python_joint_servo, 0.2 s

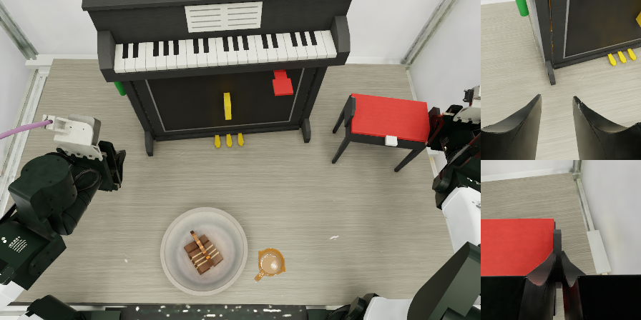R joints -32 86 52 19 -23 -6, 419 -492 194, 96 -14 -25, -15 -99 0, 7. L joints -27 53 43 -8 -16 -6, 313 194 237, 94 -17 -31, -17 -98 0, 35. Camera 12 -44 826, 43 -2 -90, 0 -100 2
right.servo_j([-0.559, 1.507, 0.900, 0.340, -0.396, -0.111])
right.gripper.move(0.007)
left.servo_j([-0.473, 0.924, 0.744, -0.140, -0.280, -0.097])
left.gripper.move(0.035)

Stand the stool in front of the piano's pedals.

right.servo_j([-0.556, 1.496, 0.911, 0.320, -0.386, -0.108])
right.gripper.move(0.000)
left.servo_j([-0.243, 0.844, 0.782, -0.372, 0.068, 0.054])
